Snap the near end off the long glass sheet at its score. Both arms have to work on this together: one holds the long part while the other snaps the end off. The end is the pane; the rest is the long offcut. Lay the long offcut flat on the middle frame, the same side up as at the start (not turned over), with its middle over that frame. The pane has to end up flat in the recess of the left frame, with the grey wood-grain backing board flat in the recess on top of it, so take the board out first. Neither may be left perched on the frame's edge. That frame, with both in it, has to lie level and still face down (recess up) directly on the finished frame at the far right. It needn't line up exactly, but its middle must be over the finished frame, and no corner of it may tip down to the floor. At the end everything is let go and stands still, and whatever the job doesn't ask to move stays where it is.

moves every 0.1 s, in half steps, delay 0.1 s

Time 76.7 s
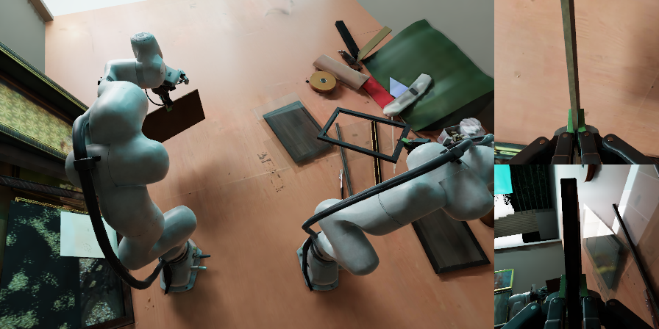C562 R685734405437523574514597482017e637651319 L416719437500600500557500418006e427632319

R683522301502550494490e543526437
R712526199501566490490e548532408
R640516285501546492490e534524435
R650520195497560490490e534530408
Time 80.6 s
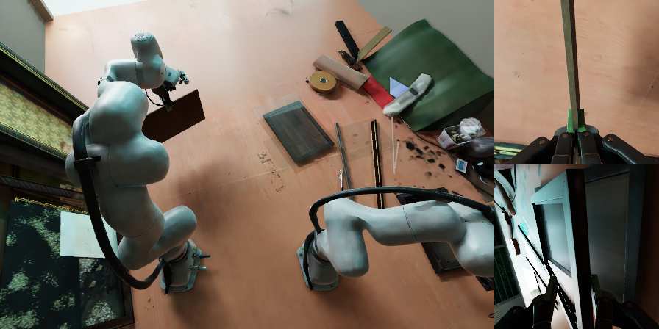C562 R738770289489560579505580440044e657671291 L416719437500600500557500418006e427632319

R492562481455498490500
R490556481455498490500
R490548481455498490500
R487544483455498488500
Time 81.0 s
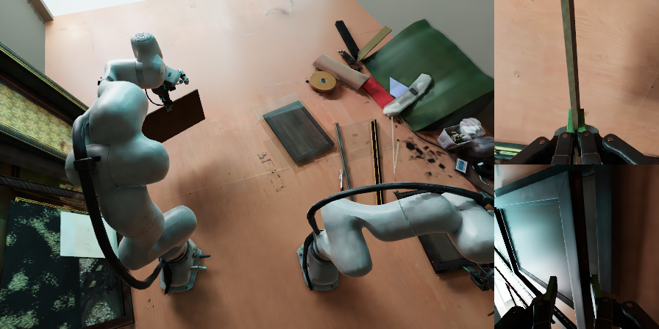C562 R738780289490573568507568427044e657671298 L416719437500600500557500418006e427632319

R488524475467498491500
R487508465477500492500
R500500500500500500500
hold
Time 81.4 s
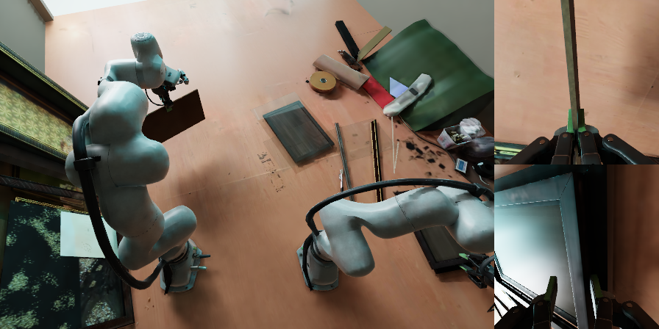C562 R738784290490579560508561421044e656670303 L416719437500600500557500418006e427632319

R500500504
R504500496
R505500492
R505500492
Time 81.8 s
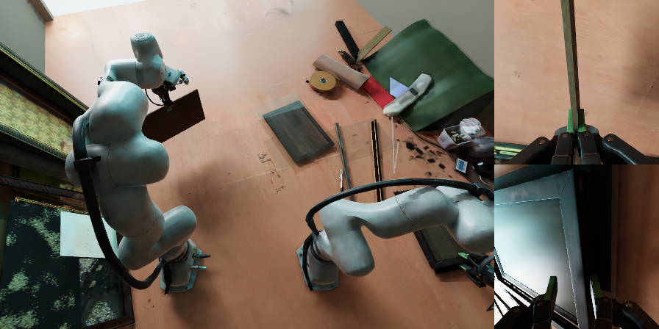C562 R738784291489578561508562422044e656670303 L416719437500600500557500418006e427632319

R505500484498502498485
R508500479498502498485
R508498471498500498489
R511498469
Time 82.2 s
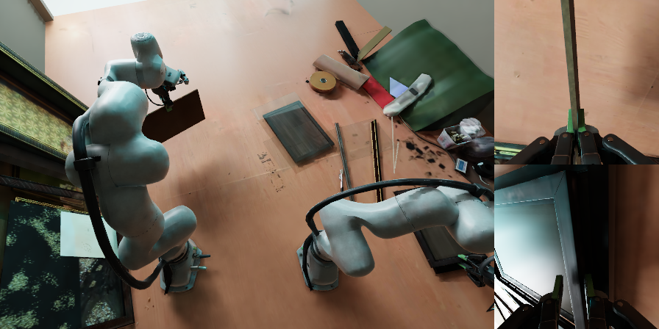C562 R738784290490578561508562422030e657670303 L416719437500600500557500418006e427632319

R511466465
R509438463
R503404488486496497500
R495382516474494494500
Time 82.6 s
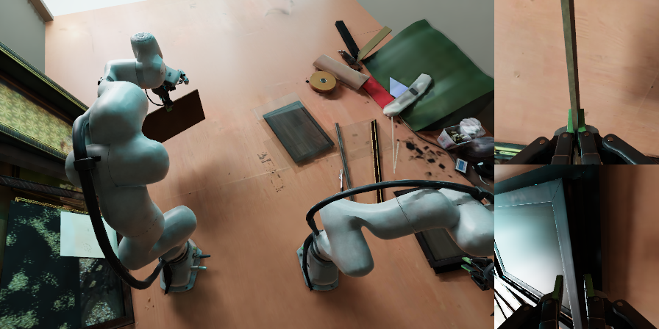C562 R739781287490578561508562422029e656670302 L416719437500600500557500418006e427632319

R485378557461492491500
R475386588453492488500
R465402605447492486500
R457412607447492484500
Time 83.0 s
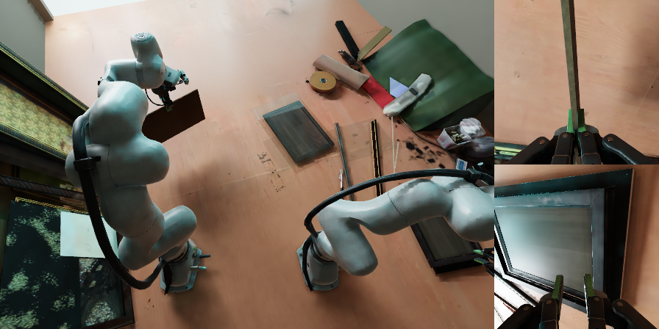C562 R741764295490588547514548413029e648659310 L416719437500600500557500418006e427632319

R452418598449490484500
R452420590451490482500
R455420587453492482500
R459420587453492482500
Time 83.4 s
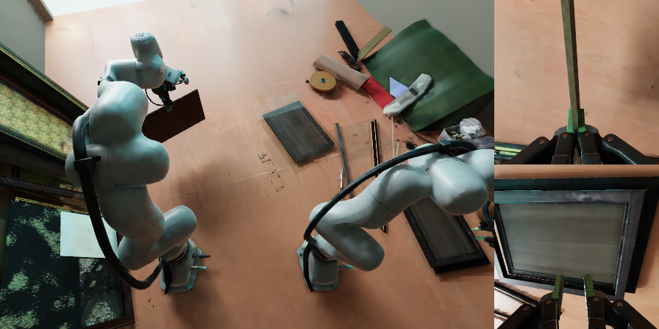C562 R737751313493598520522521405029e631648323 L416719437500600500557500418006e427632319

R467444555469494485500
R478470524483496489500
R487492491495498492500
R490500473499500494500
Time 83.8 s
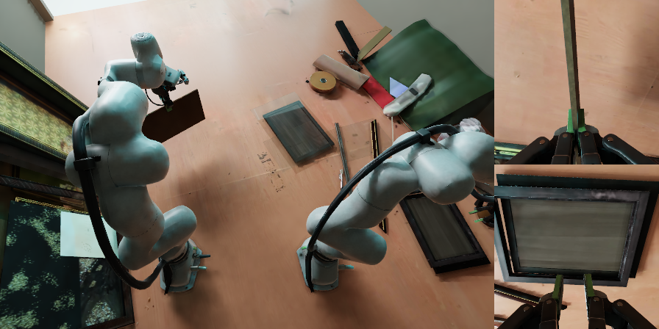C562 R734743325497600503526504403029e621642327 L416719437500600500557500418006e427632319

R492500475
R493496483501498494500
R495496490501496494500
R497494492501496494500
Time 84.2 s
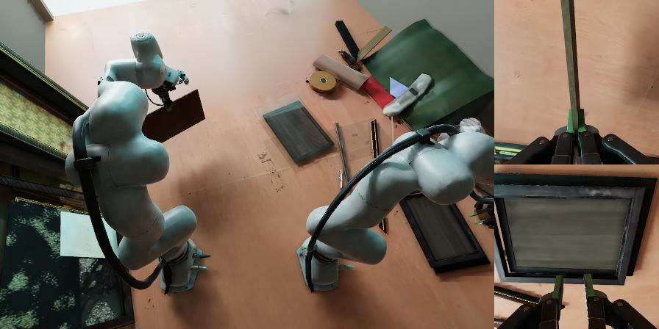C562 R733743323497600502524503403029e620642327 L416719437500600500557500418006e427632319

R497496492501496494500
R497496492501496494500
R497496492501496494500
R497496492501496494500
R497496492501496494500
R495496494502496496500
R492496499
R494496501
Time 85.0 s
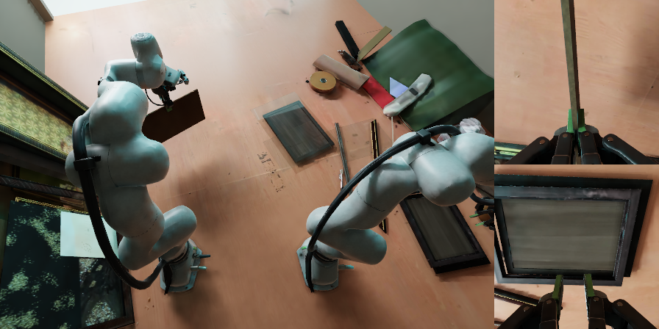C562 R733743322499600502525502403029e620641326 L416719437500600500557500418006e427632319

R496498502
hold
hold
hold
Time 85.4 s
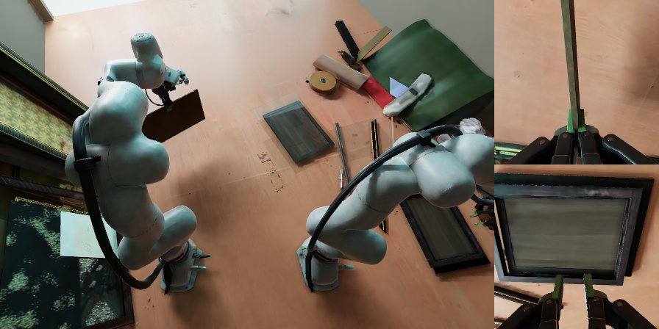C562 R733743322499600503525503403029e619640325 L416719437500600500557500418006e427632319

hold
hold
hold
hold
hold
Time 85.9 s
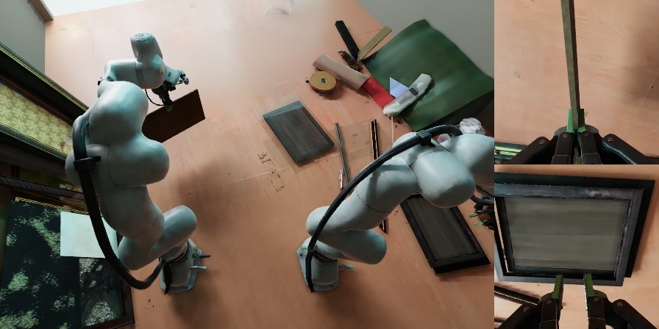C562 R733743322499600503526503403029e619640325 L416719437500600500557500418006e427632319

R515522485498502498470
R530546472498504498470
R541562463498504500474
R552580458500506500484
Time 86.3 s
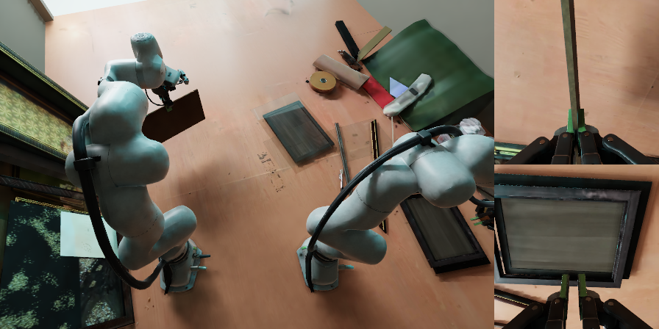C562 R734745320500600503526502403010e620641325 L416719437500600500557500418006e427632319

R562588457498506502495
R565586461498506502500
R571586464498506500500
R573588464498506500500
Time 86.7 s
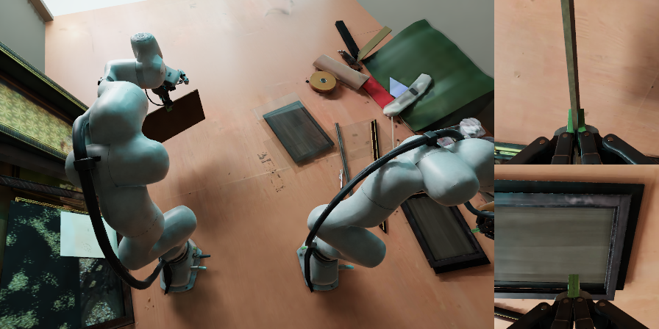C562 R738755313500600502524502403000e627647328 L416719437500600500557500418006e427632319

R571588466
R571590464500506502500
R571592462500506500500
R571592464
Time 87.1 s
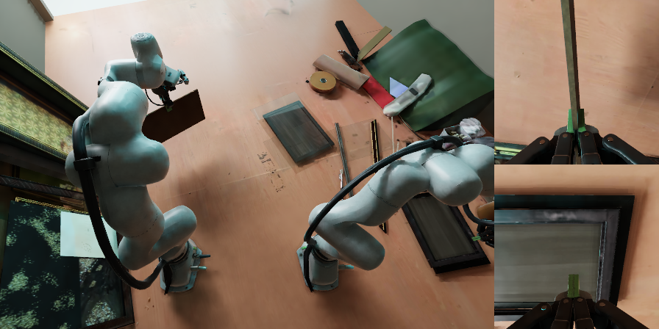C562 R746766306501600500521500402000e637656329 L416719437500600500557500418006e427632319

R563590469
R554584478502504502500
R545574486
R539568493
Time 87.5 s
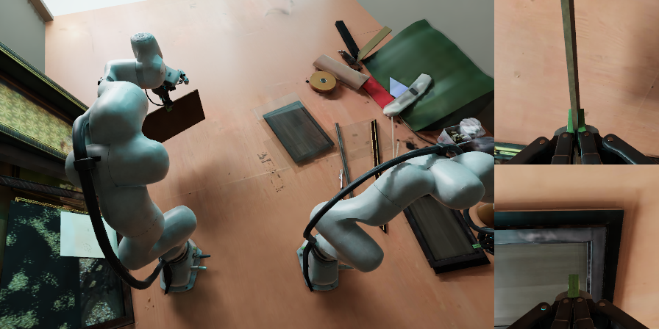C562 R751774302501600499520499402000e644662329 L416719437500600500557500418006e427632319

R530562499
R526556500
R522546502506502501500
R520542502506502501500
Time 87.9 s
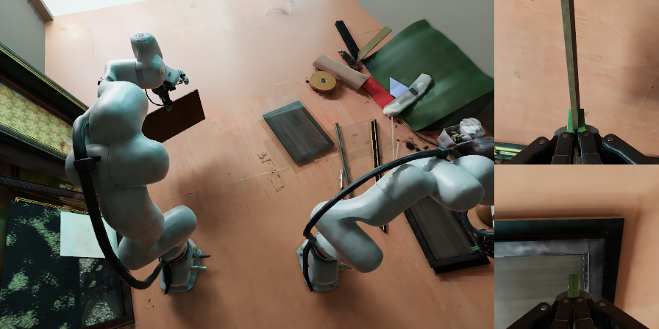C562 R753780301500600498520498402000e647667329 L416719437500600500557500418006e427632319

R520542500506502501500
R520546500506502501500
R518548500506502501500
R518548500506502501500
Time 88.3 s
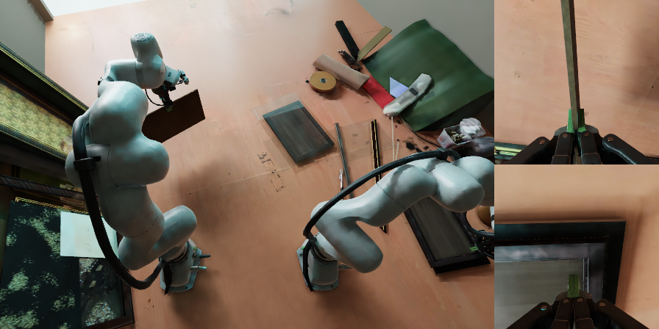C562 R754782301500600498520498402000e648668329 L416719437500600500557500418006e427632319

R516542501506502501500
R516536501506502501500
R516532503506502501500
R516530503506502501500
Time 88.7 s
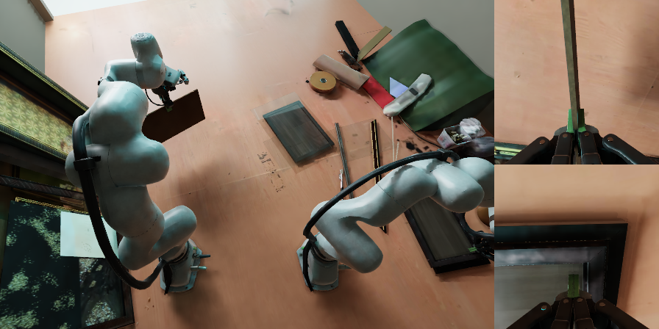C562 R754784301500600498520498402000e649669329 L416719437500600500557500418006e428632319

R516530503506502501500
R514530501506502501500
R514530501506502501500
R512526499
R510522501
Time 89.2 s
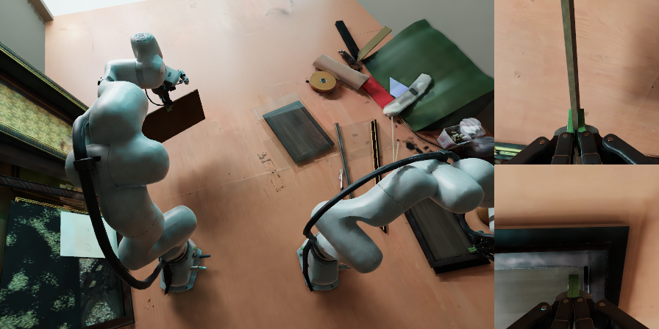C562 R755785301500600499520499402000e649670329 L416719437500600500557500418006e427632319

R510518503
R508516503
R506512501
R504512502
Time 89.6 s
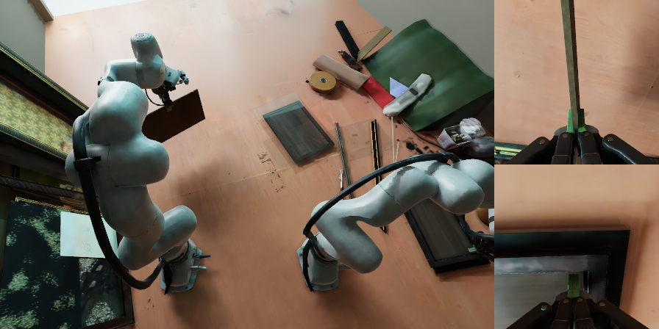C562 R756786301501600500519500402000e650671329 L416719437500600500557500418006e428632319

R504510502
R502510502
R502510500
R502510500
R502510500
R502510500
R502510502
R502510502
R502508502
R500504502
